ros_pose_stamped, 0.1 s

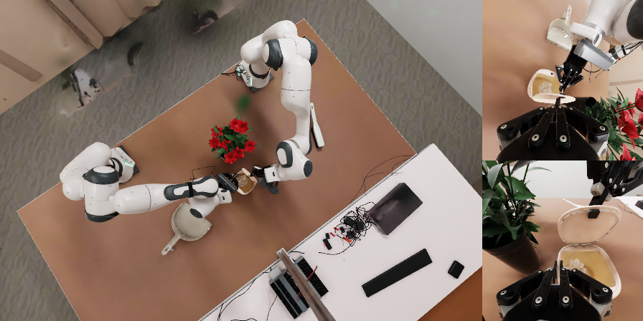R 442 28 125, -15 76 -63, 98 18 -1, 9. L 496 98 231, -35 -51 -78, -80 -27 54, 0. Camera 542 -7 1472, -11 8 -99, 58 81 0
right_pose: {position: {x: 0.4422, y: 0.0280, z: 0.1253}, orientation: {x: -0.579, y: -0.693, z: -0.272, w: 0.332}}
right_gripper: {position: 0.0092}
left_pose: {position: {x: 0.4964, y: 0.0980, z: 0.2314}, orientation: {x: 0.796, y: -0.508, z: -0.011, w: 0.330}}
left_gripper: {position: 0.0001}

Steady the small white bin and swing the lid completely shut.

right_pose: {position: {x: 0.4410, y: 0.0264, z: 0.1243}, orientation: {x: -0.579, y: -0.694, z: -0.271, w: 0.331}}
right_gripper: {position: 0.0002}
left_pose: {position: {x: 0.5136, y: 0.0705, z: 0.2182}, orientation: {x: 0.798, y: -0.506, z: -0.014, w: 0.327}}
left_gripper: {position: 0.0007}
